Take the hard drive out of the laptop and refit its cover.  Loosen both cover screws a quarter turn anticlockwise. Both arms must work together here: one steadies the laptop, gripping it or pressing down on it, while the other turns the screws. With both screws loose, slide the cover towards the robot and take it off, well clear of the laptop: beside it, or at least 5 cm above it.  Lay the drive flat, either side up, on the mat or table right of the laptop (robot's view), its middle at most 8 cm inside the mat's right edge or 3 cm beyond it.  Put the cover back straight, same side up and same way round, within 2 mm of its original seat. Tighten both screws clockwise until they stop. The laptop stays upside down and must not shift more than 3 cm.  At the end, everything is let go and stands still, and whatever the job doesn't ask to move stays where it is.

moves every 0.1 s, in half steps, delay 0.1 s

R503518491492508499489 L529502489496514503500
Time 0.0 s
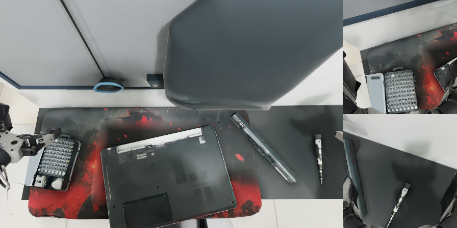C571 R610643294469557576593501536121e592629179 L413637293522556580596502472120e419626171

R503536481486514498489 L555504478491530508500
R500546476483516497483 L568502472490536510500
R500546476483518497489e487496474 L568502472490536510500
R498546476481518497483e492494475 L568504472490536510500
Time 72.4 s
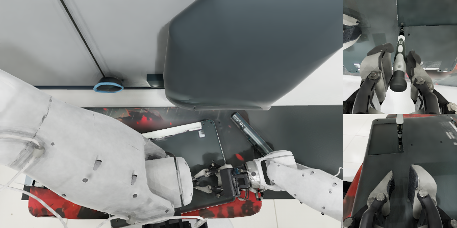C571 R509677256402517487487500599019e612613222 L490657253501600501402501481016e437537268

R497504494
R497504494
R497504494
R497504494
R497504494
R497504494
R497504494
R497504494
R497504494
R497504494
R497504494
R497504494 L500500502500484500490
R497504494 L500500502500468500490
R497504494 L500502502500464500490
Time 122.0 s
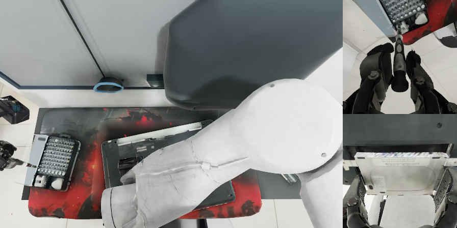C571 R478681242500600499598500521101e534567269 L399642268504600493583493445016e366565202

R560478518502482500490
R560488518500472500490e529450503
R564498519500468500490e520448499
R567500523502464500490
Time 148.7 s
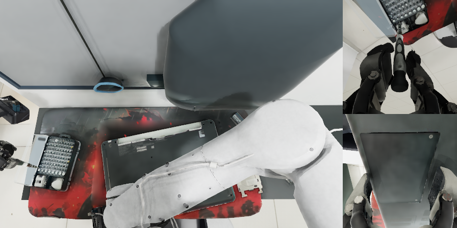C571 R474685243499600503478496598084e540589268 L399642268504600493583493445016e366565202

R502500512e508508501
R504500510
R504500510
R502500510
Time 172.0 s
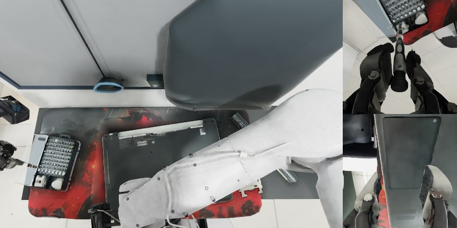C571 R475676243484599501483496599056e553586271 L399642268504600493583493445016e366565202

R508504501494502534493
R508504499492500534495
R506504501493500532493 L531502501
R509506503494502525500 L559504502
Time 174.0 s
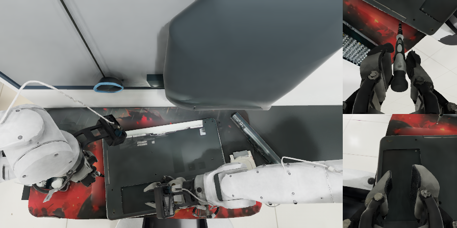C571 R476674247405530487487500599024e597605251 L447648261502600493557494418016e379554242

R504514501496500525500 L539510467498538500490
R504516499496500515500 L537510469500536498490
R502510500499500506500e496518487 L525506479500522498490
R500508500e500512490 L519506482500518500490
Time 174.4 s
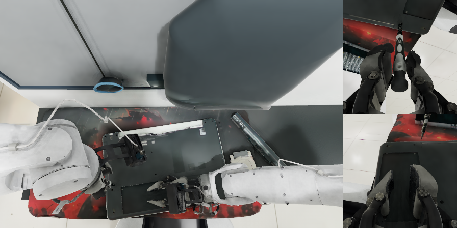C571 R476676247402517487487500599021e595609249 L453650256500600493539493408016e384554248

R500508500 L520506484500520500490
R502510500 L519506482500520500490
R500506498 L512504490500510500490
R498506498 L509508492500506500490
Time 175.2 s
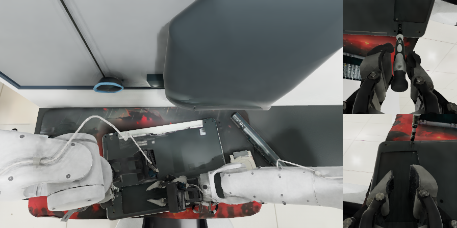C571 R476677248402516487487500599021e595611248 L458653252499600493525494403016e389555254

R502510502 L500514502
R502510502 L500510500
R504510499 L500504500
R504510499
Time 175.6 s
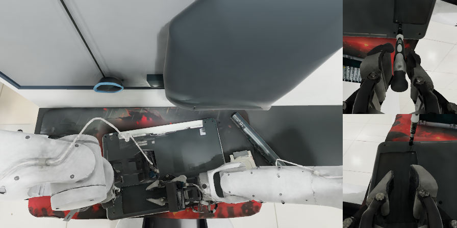C571 R476677248402516487487500599021e594611248 L458655252499600493525493403016e389556255

R504510499
R504510499
R504510499
R504510499
R504510499
R504510497
R504510497
R504510499
R504510499
R504510497
R504510497
R504510499 L500502500502502502490
R504510499 L500504500504502501490
R504510497 L500504498507502503490
R504510497 L501504496507500503490
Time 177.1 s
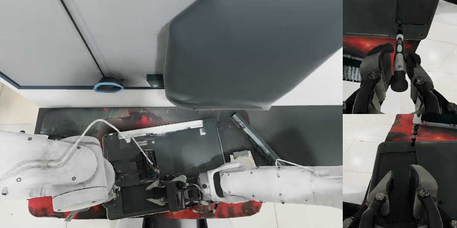C571 R476677248402516487487500599021e594611248 L458656253498600496525497403016e390556255

R504510499 L501502496
R504510499
R504510497
R504510497
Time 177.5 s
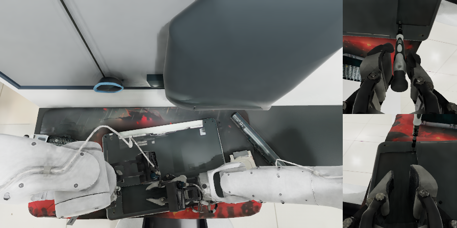C571 R476677248402516487487500599021e594611248 L458656252497600498525498403016e391556256

R504510499
R504510499
R504510497
R504510497
R504510499
R504510499
R504510497
R504510497
R504510499
R504510499
R504510497 L498502502
R504510497
R504510499 L498504500
R504510499 L500504500
R504510497 L500504500
R504510497 L500504502500508500490
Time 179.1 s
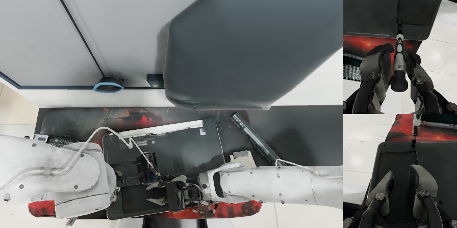C571 R476677248402516487487500599021e594611248 L458656252497600498525499403016e391556256

R504510497 L500504502500516500490
R504510499 L498502500500494500490
R504510499 L498502500500470500490
R504508497 L498502500500486500490
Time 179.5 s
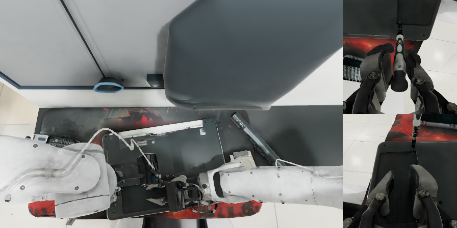C571 R476677248402516487487500599021e594611248 L458656252497600498529499404016e391556256

R504508497 L500502500500510500490
R504510499 L498502500500510500490
R504510499
R504508497
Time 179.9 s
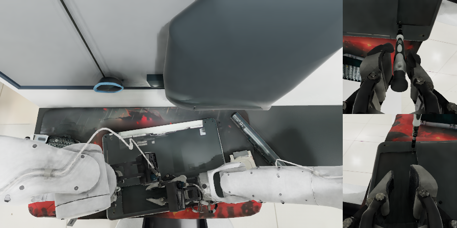C571 R476677248402516487487500599021e594611248 L458656252497600498525499403016e391556256

R504508497
R504510499
R504510499
R504508497
R504508497
R504508497
R504510497
R504510499
R504508497
R504508497
R504510497 L500502500500514500490
R504510497 L502502500500528500490
R504508497 L500502500498504500490
R504508497 L498502500498476500490
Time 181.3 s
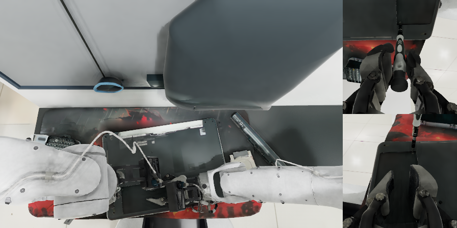C571 R476677248402516487487500599021e594611248 L459656252497600499516499401016e392556256

R504508497 L498502500500466500490
R504510497 L498502500500466500490
R504510497 L500502500498494500490
R504508497 L500502500498522500490e500508500
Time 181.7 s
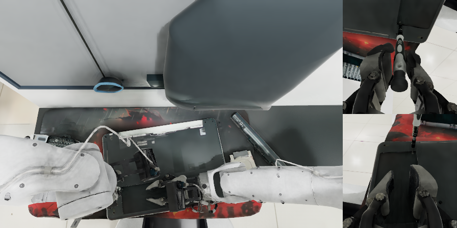C571 R476677248402516487487500599021e594611248 L458656252497600498532499405016e391557256

R504508497 L500502500500518500490e498506500
R504510497
R504510497
R504508497
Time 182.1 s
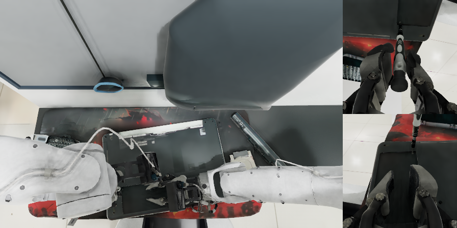C571 R476677248402516487487500599021e594611248 L459656252497600498524499403016e391557256

R504508497
R504508497
R504510497
R504510497
R504508497
R504508497
R504510497
R504510497
R504508497
R504508497 L498502500500514500490
R504508497 L500502498500530500490
R504510497 L500502498500536500490
R504510497 L500502498498536500490
R504508497 L498502498498536500490
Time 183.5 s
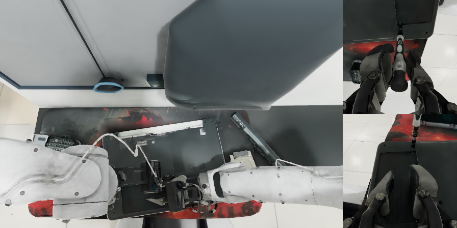C571 R476677248402516487487500599021e594611248 L459656252497600499504499400016e392556257

R504508497 L498502498500536500490
R504508497 L498502498500536500490
R504510497 L500502498500536500490
R504508497 L500502498500536502490e500506502
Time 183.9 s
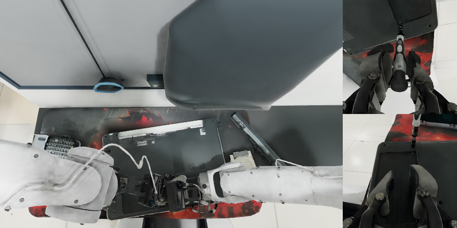C571 R476677248402516487487500599021e594611248 L459656252497600500477499403016e393554257

R504508497 L498502498498536502490e498508500
R504508497 L498502498498536500490
R504510497 L498502498498534500490
R504508497 L497502496500534500490
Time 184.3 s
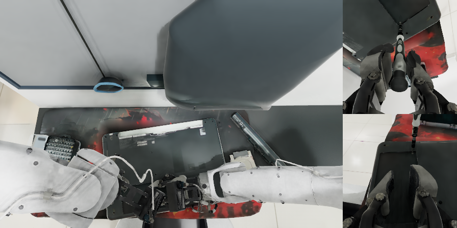C571 R476677248402516487487500599021e594611248 L459656252496600501452499412016e393555258

R504508497 L497502496500536500490
R504508497 L497502496498536500490
R504508497 L498502498498536500490
R504508497 L497502496498536500490
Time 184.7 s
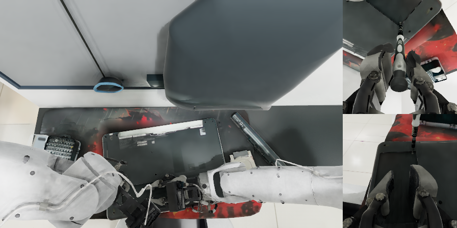C571 R476677248402516487487500599021e594611248 L459656252497600502431499428016e394554258

R504508497 L497502496500534500490e493508497
R504508497 L497502496500534500490e495506497
R504508497 L497502496498534500490
R504508497 L497502496498534500490
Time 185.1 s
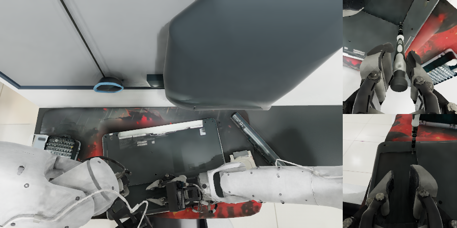C571 R476677248402516487487500599021e594611248 L459656252498600503414500449016e393554257

R504508497 L495502497498534502490
R504508497 L495502497498526502490e513476506
R504508497 L495502497498520500490e519466507
R504508497 L494502499500516500490
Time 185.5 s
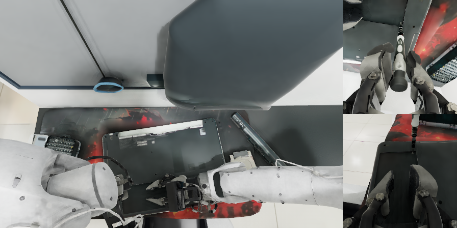C571 R476677248402516487487500599021e594611248 L459656251499600503404500471016e394551258

R504508497 L494502499500516502490
R504508497 L496502499498516502490e519474507
R504508497 L496502499498516502490e526464508
R504508497 L494502501500516502490
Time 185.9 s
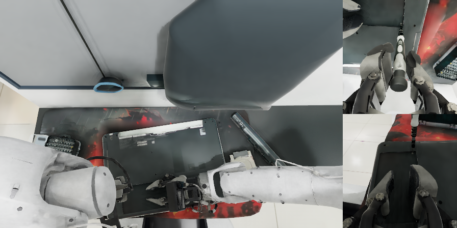C571 R476677248402516487487500599021e594611248 L459656251499600503402500482016e397547259

R504508497 L494502501500516502490
R504508497 L494502501500508502490e517478503
R504508497 L494502501e517478503
R504508497 L494502501
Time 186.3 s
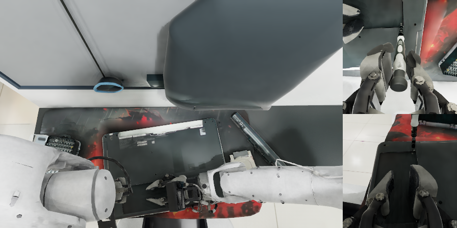C571 R476677248402516487487500599021e594611248 L459657251499600504401500489016e400544259

R504508497 L494502501
R504508497 L494502501
R504508497 L494502501
R504508497 L496502501
R504508497 L496502501
R504508497 L496502501
R504508497 L496502501
R504508497 L496502501
R504508497 L496502501
R504508497 L496500501
R504508497 L496498501
R504508497 L496498501
R504508497 L495498505493496497490e511468494
R504508497 L493498507489490494490e510460488
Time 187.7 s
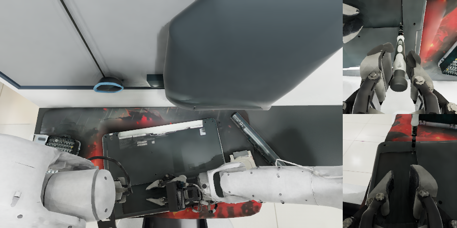C571 R476677248402516487487500599021e594611248 L459656250500600501401500488016e401541259

R504510497 L492498514496492499490
R504510497 L493500509
R504508497 L499500504
R504510497
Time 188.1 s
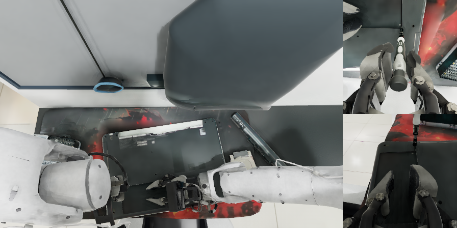C571 R476677248402516487487500599021e594611248 L458656251501600499401501485016e402537258

R504510497
R504510497
R504510497
R504510497
R504510497
R504510497
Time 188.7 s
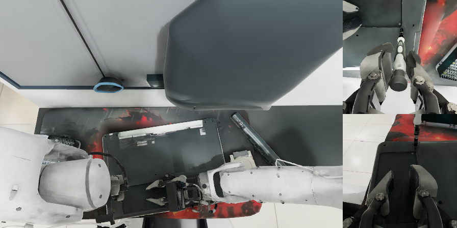C571 R476677248402516487487500599021e594611248 L458656252501600499401501485016e402537258

R504510497
R504510497
R504510497
R504510497 L500496500
R504510497 L500492500
R504510497 L502494498496500499490e518474497
R504510497 L503498495493500497490e522470498
R504510497 L498500500496502499490
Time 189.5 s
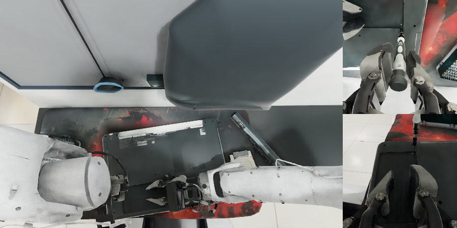C571 R476677248402516487487500599021e594611248 L458655252502600497401502485016e403535258

R504510497 L500500500495500497490
R504510497
R504510497 L500502502e519486503
R504510497 Le521486504
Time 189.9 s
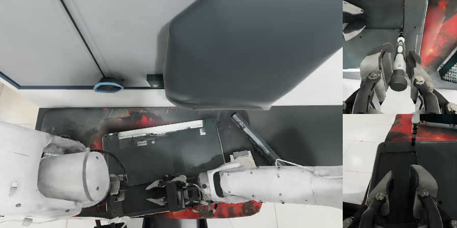C571 R476677248402516487487500599021e594611248 L459655252504600495401503485016e405533258

R504510497 L496502501
R504510497
R504510497
R504510497
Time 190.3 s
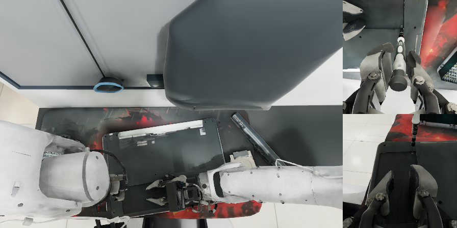C571 R476677248402516487487500599021e594611248 L458655252503600495401502485016e406532258

R504510497
R504510497
R504510497
R504510497
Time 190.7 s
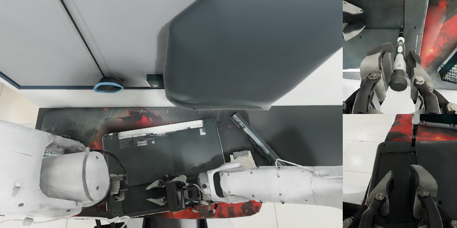C571 R476677248402516487487500599021e594611248 L458656252503600495401503485016e407531258

R504510497
R504510497
R504510497
R504510497
R504510497 L498502500
R504510497 L498504500
R504510497 L498504500
R504510497 L500504498
R504510497 L500504498e515496505
R504510497 L500506498e517494505
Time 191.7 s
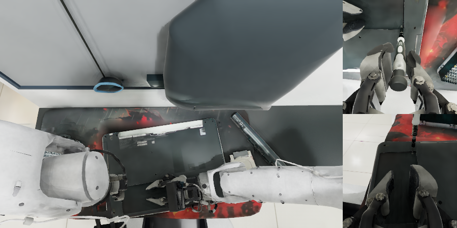C571 R476677248402516487487500599021e594611248 L458656252504600495401503485016e408531258

R504510497 L498504500498510502490
R504510497 L498502500498516502490
R504510497 L498502500500494502490
R504508497 L498502500500472500490
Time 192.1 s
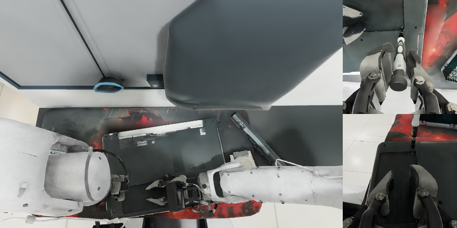C571 R476677248402516487487500599021e594611248 L459656252503600494401502489016e410530259

R504510497 L498502498500488500490
R504510497 L497502496500510500490
R504508497 L497502496500512500490
R504508497 L497502496
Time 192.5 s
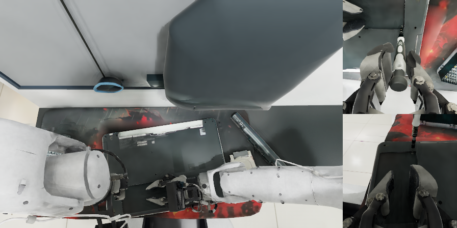C571 R476677248402516487487500599021e594611248 L458656252503600495401502484016e409531259

R504510497
R504510497
R504508497
R504508497
R504510497
R504510497
R504508497
R504508497
R504510497
R504510497
R504508497
R504508497 L497502496500492500490
R504508497 L497502496500484500490
R504510497 L495502497498498500490
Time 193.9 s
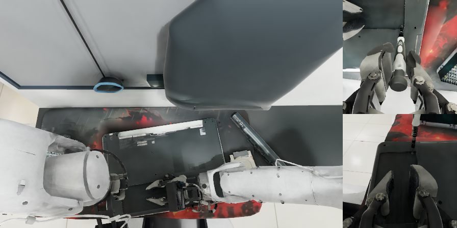C571 R476677248402516487487500599021e594611248 L458656252504600495402503481016e409531258

R504510497 L495502497498518500490
R504508497 L495502497500510502490
R504508497 L497502496500496502490
R504508497
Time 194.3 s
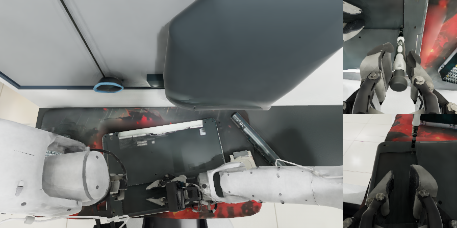C571 R476677248402516487487500599021e594611248 L458656252503600495401503485016e408531258

R504508497 L499502496
R504510497 L499502496
R504508497 L499502496
R504508497 L497502496
R504510497 L497502496
R504508497 L499502496
R504508497 L499502496
R504508497 L497502496
R504508497 L497502496
R504510497 L497502496
R504510497 L497502496
R504508497 L497502496
R504508497 L497502496498492500490
R504508497 L495502497498484500490
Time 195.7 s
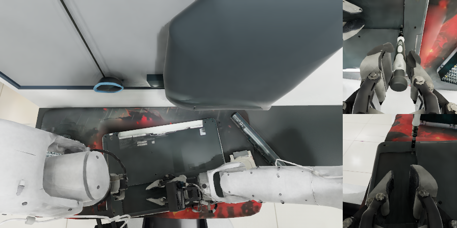C571 R476677248402516487487500599021e594611248 L458656252503600495402502482016e408531258

R504510497 L497502496498500500490
R504510497 L497502496500520500490
R504508497 L495502497500522500490
R504508497 L495502497500516502490
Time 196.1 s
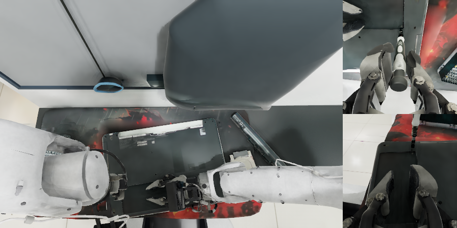C571 R476677248402516487487500599021e594611248 L458656252504600495401503487016e408531258

R504508497 L497502496500500502490
R504508497 L498502498498488500490
R504510497 L498502498498490500490
R504510497 L497502496
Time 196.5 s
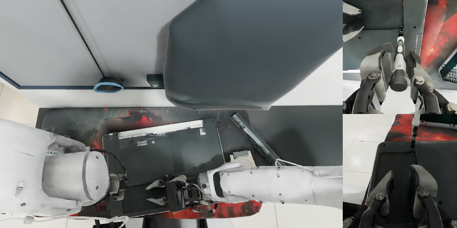C571 R476677248402516487487500599021e594611248 L458656252503600494401503485016e408531258

R504508497 L499502496
R504508497 L499502496
R504510497 L497502496
R504510497 L497502496
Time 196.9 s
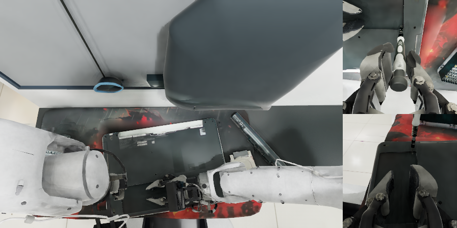C571 R476677248402516487487500599021e594611248 L458656252503600495401503485016e408531258

R504508497 L497502496
R506508497 L497502496
R504510497 L497502496
R504510497 L497502496
R504508497 L497502496
R504508497 L497502496
R504510497 L497502496
R504510497 L497502496500492500490
R504508497 L498502498500484500490
R506508497 L498502498500504500490
R504510497 L498502500500526500490
R504510497 L498502498498512502490
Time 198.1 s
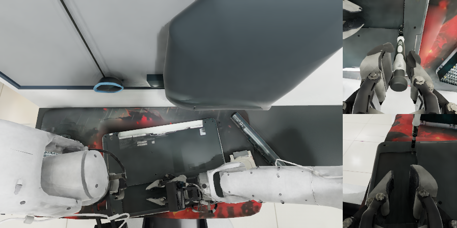C571 R476677248402516487487500599021e594611248 L458656252504600495401503488016e407531258

R504508497 L498502498498492502490
R504508497 L497502496500492500490
R504508497 L497502496
R504510497 L497502496
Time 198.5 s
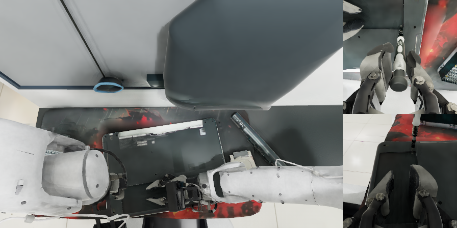C571 R476677248402516487487500599021e594611248 L458656252504600495401503485016e408531258

R504510497
R504508497
R506508497
R504508497
R504510497
R504510497
R504508497
R506508497
R504510497
R504510497
R504508497 L499502496500498502490
R506508497 L499504496500494500490
R504510497 L500504498498502500490
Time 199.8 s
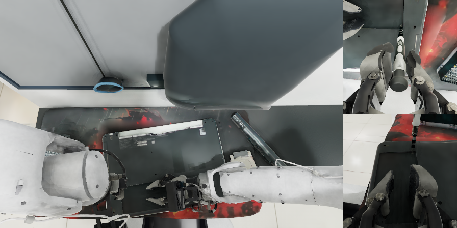C571 R476677248402516487487500599021e594611248 L458657252503600495401502483016e408531258

R504510497 L497502496498510500490
R504508497 L497502496498512500490
R506508497 L497500496500510500490
R506510497
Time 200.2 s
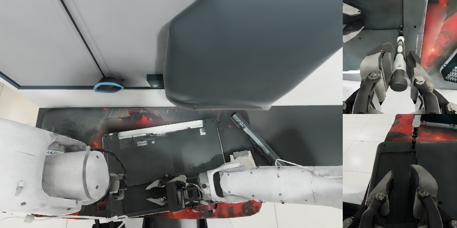C571 R476677248402516487487500599021e594611248 L458657252503600495401503490016e408531258

R504510497
R504508497
R504508497
R504510497
R506510497
R506508497
R504508497
R504510497
R504510497
R504510497
R506510497
R506510497
R504508497 L500500500500506500490
R504510497 L500500500500514500490
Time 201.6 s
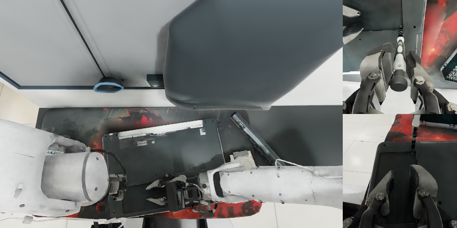C571 R476677248402516487487500599021e594611248 L458657252503600495400503491016e409531258

R506510497 L500500500500518500490
R506510497 L500500500500518500490
R504510497 L500500502500516500490
R504508497 L500500502498516500490
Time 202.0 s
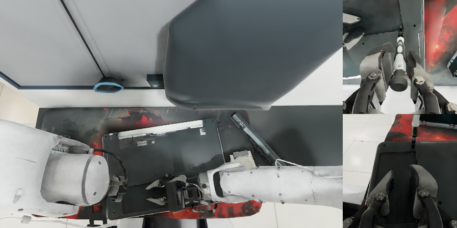C571 R476677248402516487487500599021e594611248 L458657252502600494400503505016e411530259

R506510497 L500500502500510500490
R506510497
R504510497
R504508497
